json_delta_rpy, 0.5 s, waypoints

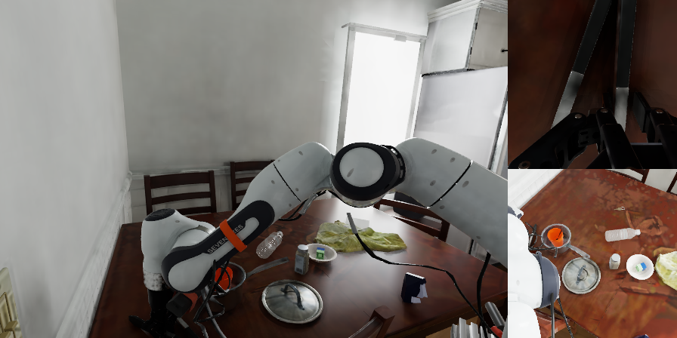R 690 260 16, -1 0 -100, -25 97 0, 27. Camera 182 574 601, 59 -78 -22, -79 -61 3

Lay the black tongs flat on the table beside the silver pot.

{"arm": {"position": {"x": -16.6, "y": -7.5, "z": 74.6}, "rotation": {"roll": 0.0, "pitch": -0.4, "yaw": -0.1}}}
